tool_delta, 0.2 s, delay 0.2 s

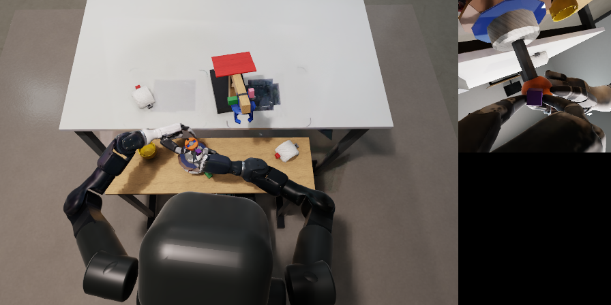R -103 987 400, -62 26 74, -77 -36 -52, 15, tips -1 93 167, 6 134 172, -6 102 117, -26 105 118, -44 107 116. L -128 984 429, 80 52 -32, 37 0 93, 46, tips -6 73 182, -5 140 187, 9 98 122, 27 101 123, 45 104 119. Camera 1085, 0 93 37, 100 0 0

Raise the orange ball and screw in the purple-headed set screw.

R495500501500499500485t500500500i500500500r500500500l500500500 L500500500500500500484i500501500
